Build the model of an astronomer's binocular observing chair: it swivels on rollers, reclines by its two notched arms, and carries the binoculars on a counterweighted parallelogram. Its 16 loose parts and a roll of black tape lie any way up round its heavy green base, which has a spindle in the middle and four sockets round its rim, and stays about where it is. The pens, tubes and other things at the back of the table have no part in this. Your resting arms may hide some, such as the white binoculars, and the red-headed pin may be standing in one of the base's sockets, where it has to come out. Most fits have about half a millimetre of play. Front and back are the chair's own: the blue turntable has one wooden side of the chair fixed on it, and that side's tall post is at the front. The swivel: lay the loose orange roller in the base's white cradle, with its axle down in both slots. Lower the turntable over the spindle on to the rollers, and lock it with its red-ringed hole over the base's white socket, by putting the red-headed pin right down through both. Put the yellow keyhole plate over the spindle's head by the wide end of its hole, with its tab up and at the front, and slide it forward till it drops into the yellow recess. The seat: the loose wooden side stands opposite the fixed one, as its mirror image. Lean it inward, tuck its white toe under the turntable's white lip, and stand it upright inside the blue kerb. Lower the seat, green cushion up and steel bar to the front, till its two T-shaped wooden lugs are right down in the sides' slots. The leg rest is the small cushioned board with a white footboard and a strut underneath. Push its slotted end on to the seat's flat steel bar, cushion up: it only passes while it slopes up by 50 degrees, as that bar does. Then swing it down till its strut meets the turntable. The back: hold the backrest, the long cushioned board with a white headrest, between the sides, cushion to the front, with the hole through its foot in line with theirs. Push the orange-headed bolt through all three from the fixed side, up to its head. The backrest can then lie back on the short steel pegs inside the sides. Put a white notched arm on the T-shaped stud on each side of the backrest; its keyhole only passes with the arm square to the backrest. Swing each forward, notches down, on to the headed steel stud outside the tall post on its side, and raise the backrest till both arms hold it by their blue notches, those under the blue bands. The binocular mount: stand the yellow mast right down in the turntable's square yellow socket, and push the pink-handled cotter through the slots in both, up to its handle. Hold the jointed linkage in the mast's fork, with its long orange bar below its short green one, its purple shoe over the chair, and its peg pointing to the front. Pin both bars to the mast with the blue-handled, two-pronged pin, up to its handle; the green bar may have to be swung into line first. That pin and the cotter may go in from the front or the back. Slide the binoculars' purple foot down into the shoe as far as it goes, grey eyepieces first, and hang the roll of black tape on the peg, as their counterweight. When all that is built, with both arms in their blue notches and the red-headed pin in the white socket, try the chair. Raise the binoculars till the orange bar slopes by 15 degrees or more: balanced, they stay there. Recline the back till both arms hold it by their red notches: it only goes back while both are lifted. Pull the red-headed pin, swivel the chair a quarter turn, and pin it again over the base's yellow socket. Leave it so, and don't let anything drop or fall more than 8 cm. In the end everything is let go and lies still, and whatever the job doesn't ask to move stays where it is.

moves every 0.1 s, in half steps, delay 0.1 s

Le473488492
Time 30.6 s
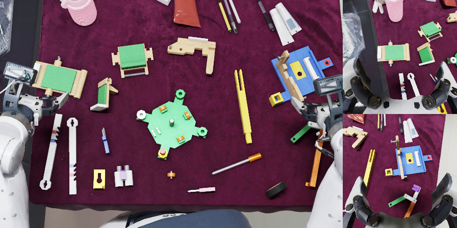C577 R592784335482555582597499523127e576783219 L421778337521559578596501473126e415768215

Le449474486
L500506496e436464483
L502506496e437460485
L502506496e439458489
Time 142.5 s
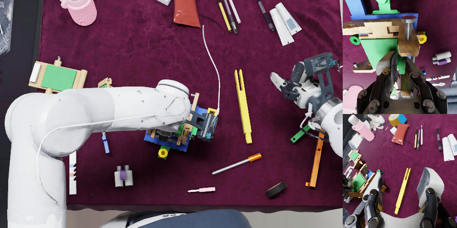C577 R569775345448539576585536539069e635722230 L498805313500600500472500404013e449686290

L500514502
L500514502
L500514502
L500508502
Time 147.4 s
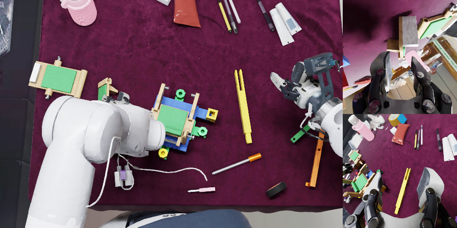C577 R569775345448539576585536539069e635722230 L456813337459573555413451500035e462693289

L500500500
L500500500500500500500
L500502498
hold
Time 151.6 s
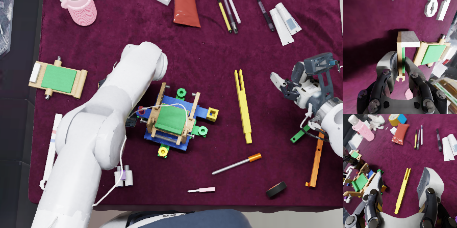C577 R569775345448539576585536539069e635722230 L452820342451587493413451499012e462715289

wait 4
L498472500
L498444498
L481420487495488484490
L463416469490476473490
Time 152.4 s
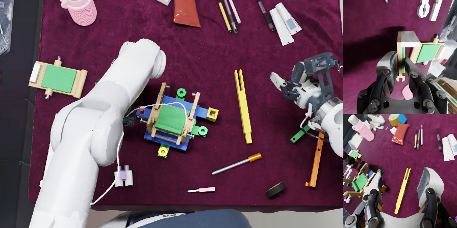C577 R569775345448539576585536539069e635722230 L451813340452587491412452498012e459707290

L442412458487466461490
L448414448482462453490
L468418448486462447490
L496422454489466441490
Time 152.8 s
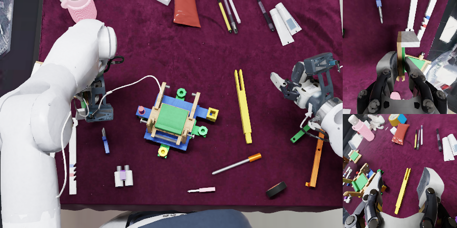C577 R569775345448539576585536539069e635722230 L440797331483595473405477479012e438687290

L525426456493470436490
L537430459497472436490
L551432460499476436490
L557432463499476436490
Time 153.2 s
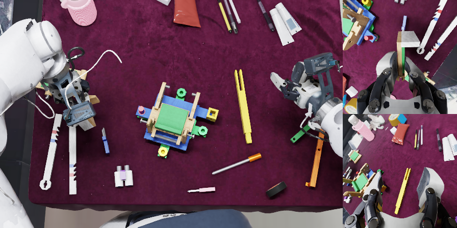C577 R569775345448539576585536539069e635722230 L445782321537588470413522457012e412679279

L560434467501474436490
L556436471501474436490
L549440482503470438490
L543444488503468438490
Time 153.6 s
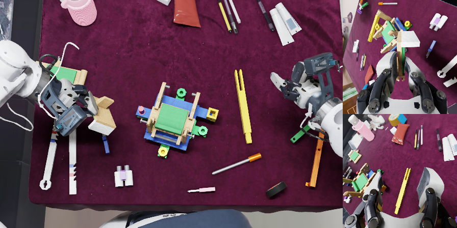C577 R569775345448539576585536539069e635722230 L455771317573566481437553444012e397680269

L536450495501464440490
L532454503501462444490
L527456514502460446490
L524458518502458448490
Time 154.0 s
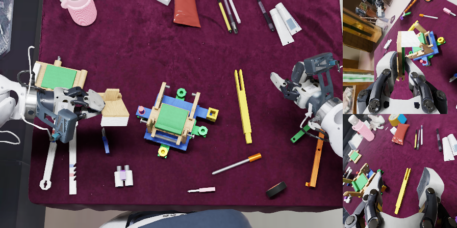C577 R569775345448539576585536539069e635722231 L462760318596525509487573433012e385690259

R471494492497502510460 L518466523500456448490
R442488483494502521460 L518468525498456448490
R407484469490500531469 L520482522494458450490
R395482464491500535489 L526488518492458448490
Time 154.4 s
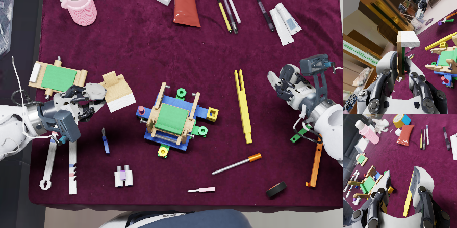C577 R560773343445535576580549535029e634723232 L465753325590489541537569437012e382700256

R380482458489500539500 L533506509486460449490
R376482454487500541500 L539518505482464447490
R372482452487500543500 L544538500478466448490
R372482454487500543500 L548550496474468446490
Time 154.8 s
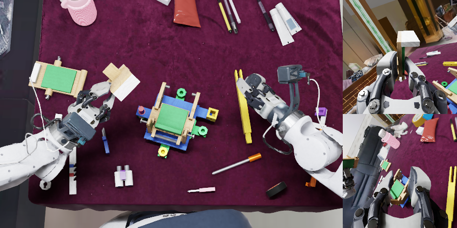C577 R537767336438522575562572530027e632728238 L470756328565466568575541449012e387715261

R372482452487500541500e467560543 L552560492470470446490
R372482454487500541500e459572543 L550564494470470446490
R372478456488500545500 L544560494472474450490
R372478458487500543500 L540554495476476454490e555616457
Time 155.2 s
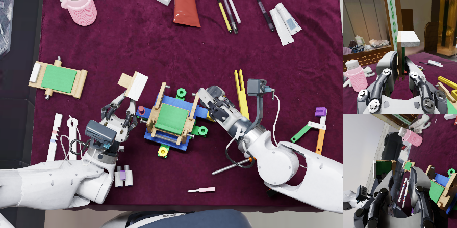C577 R515764329435511575542588524027e625737246 L477767328539464585592505460012e396734263

R386482479489500535500 L524528498488486475490e529576458
R400486498492498527500 L506510500495494490490
R446494508497500512500e455542518 L496496504
R482500503e484522499 L498496502
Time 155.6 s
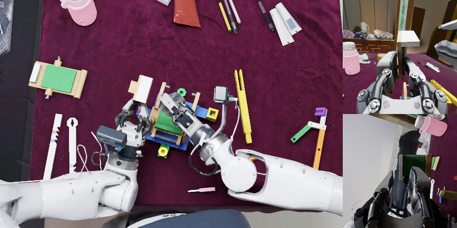C577 R494760325433501574521596518027e613749256 L481772327526466590594488468012e402747257

R502502504 L500496502
hold
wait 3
R489500515
R480500528502500500500
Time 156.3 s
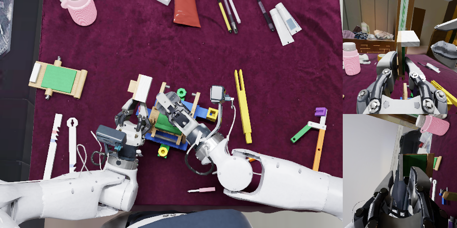C577 R493760326433501574521596517027e611751256 L481772327526466590594487468012e402747257

R484498523
R487498519
R486498519
R486498519
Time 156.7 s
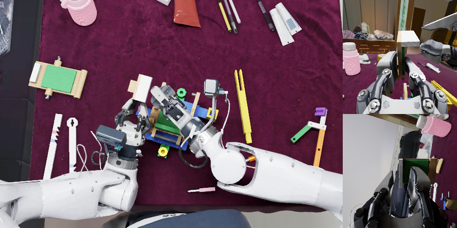C577 R489760330433500574521596518027e608753259 L481772327526466590594488468012e402747257

R489500515
R493500511
R493500511
R491498511
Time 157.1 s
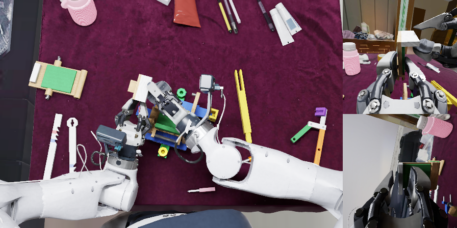C577 R487760333433500574521596518027e605753261 L481772327526466590594487468012e402747257

R491498511
R493498509
R495500508
R498500506500500500473
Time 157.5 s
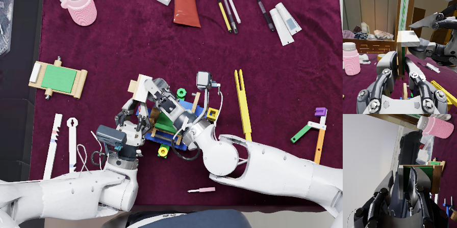C577 R485760334433500574521596518027e603753262 L481772327526466590594487468012e402747257

R500500504500500500473
R500498502500500502484
R500498500500500502492
R500498500500500500492
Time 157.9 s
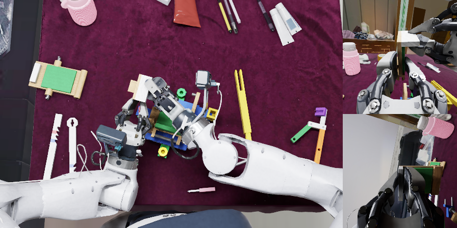C577 R485760335433500574520596518008e603753262 L481772327526466590594488468012e402747257

R500498500500500500492
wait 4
L500500500500500500514
L500500500500500500514
L500502500500500500512
hold
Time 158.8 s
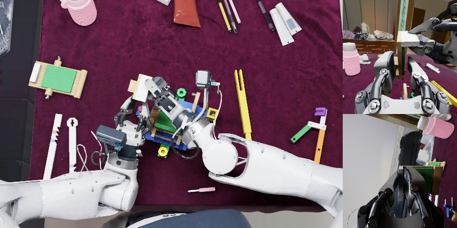C577 R485760335433500574520596518008e603753262 L481771327526466590594487468024e402747257

hold
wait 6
L492508479
L486516457
L484524445
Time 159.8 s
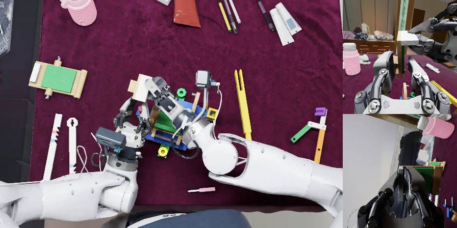C577 R485760335433500574520596518008e603753262 L480772325526465590594487468025e401748256

L483526443e482520445
L472522456488506499500e461498445
L455522469478510498500
L441508489467524495540
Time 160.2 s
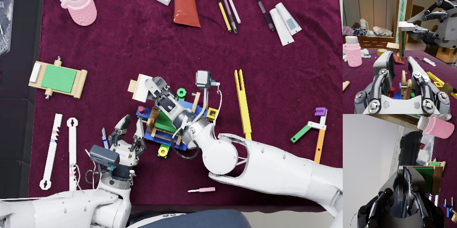C577 R485760335433500574520596518008e603753262 L476777315529470591593485466025e396747248

L432508498457534493540
L416498509453536494533
L414498509449538492514
R489492487502484498492 L411496511449540492505
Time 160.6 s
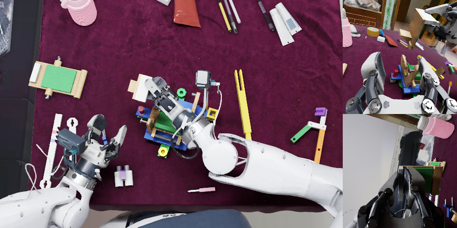C577 R485760335433500574520596518008e603753262 L463780314550497586581466452067e380726242

R480482474506470496492 L409496513449540494500
R477478466507458491492 L413494515455534496500
R472480456509450489492 L419490521461530495500
R478498454511446485492 L451492516482516497500
